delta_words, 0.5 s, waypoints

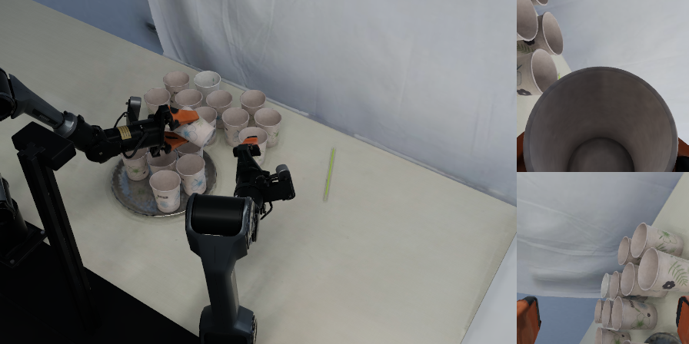R 0 1020 1008, 14 16 98, 23 95 -19, 91. L -156 1021 1114, 88 16 45, 25 -96 -13, 66. Camera 1215, 0 72 69, 100 0 0

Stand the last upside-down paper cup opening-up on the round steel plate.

R right 68 up 15 near 89 tipnear 9 cw 3 tipright 26 open 1 L left 103 down 15 near 37 tipaway 18 cw 6 tipleft 21 close 6
